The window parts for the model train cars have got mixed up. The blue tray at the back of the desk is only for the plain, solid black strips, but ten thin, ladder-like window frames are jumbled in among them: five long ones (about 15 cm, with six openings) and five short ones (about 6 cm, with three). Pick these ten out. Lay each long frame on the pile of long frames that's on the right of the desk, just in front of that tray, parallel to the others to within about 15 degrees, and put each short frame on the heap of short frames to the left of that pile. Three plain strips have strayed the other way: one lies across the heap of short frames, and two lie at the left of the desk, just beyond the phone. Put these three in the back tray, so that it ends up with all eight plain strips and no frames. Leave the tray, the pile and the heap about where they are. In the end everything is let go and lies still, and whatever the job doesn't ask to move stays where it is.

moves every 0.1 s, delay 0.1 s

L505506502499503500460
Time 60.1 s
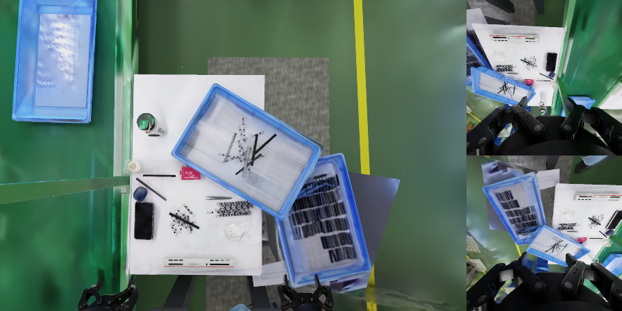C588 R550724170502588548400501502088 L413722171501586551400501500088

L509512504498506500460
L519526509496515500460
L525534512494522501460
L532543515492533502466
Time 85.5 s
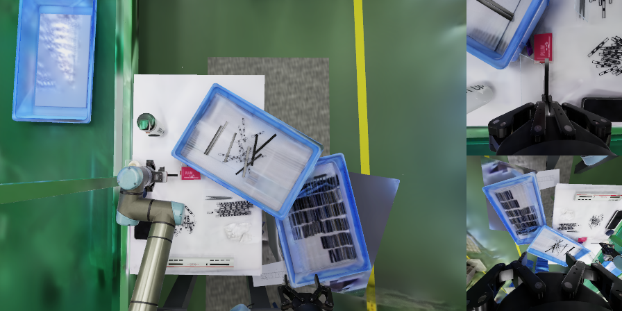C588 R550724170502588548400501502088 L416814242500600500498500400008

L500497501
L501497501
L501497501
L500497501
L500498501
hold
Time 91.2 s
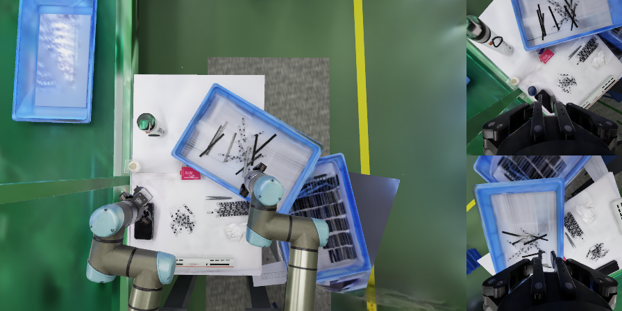C588 R513774244488599508445500416023 L416761214500600499569500428023

R473538556497479493500 L440480439
R473537555497481494500 L440480438
R473536553498483494500 L440481439
R478531546498487495500 L443482442
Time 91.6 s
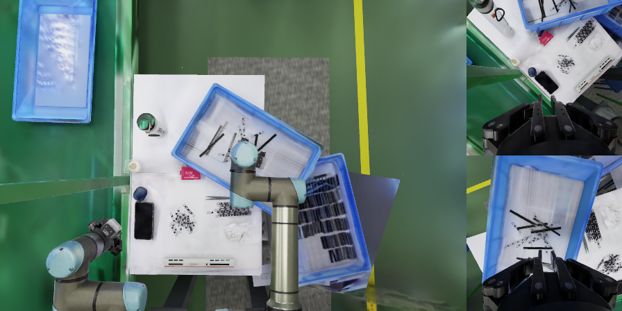C588 R503787264496600502468500405023 L395754192500600499569500428023

R481528539499490497500 L446483445
R487519527499494498500 L455486454
R490514519499496499500 L462488461
R495507508 L475492474
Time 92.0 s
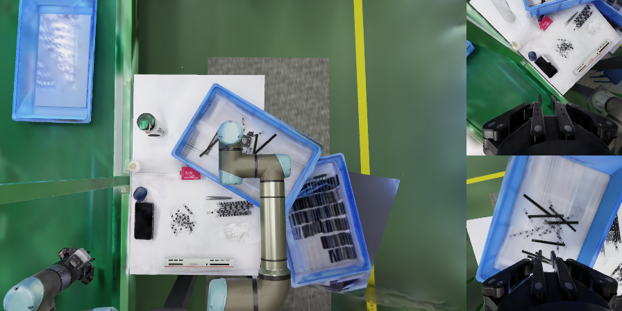C588 R497796278499600500480500402023 L376749174500600500569500428023

R498504504 L482494480
L492497491
L496498495
hold
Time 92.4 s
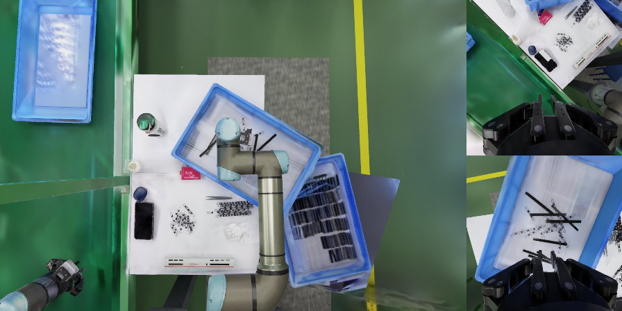C588 R496797279500600500481500402023 L370747168500600500569500428023

hold
R497502495
R493503490
R486510478
R481514471
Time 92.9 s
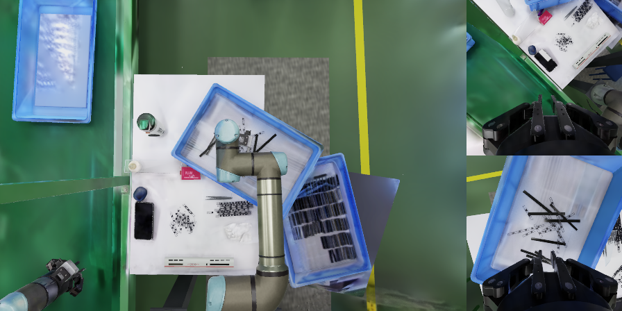C588 R494799277500600499481499402023 L370747167500600499569500428023

R481526469501501500500
R483533474
R489537483
R492535489
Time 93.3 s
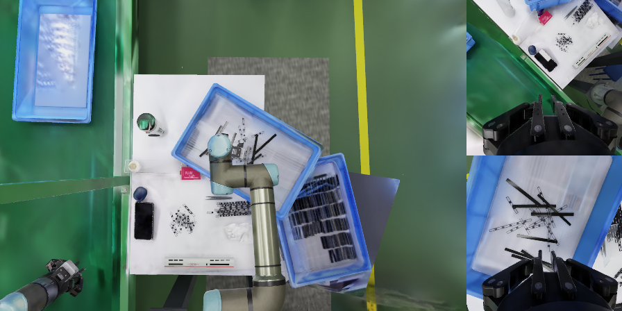C588 R488809267500600500480500402023 L370747167500600500569500428023

R497525496
R499520497
R500509499
R500505499
